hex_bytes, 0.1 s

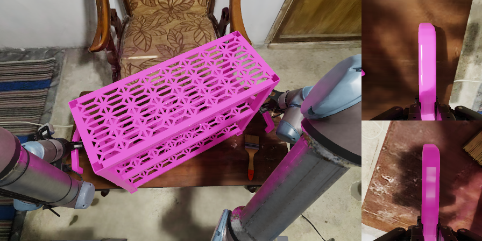R 367 863 463, -19 91 38, -88 1 -47, 19. L -435 863 284, -3 91 42, -100 0 -7, 19. Camera 943, 0 91 42, 100 0 0

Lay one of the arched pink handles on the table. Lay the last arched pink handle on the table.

7F87FE7F9800800800FEF800800800800800800FEF
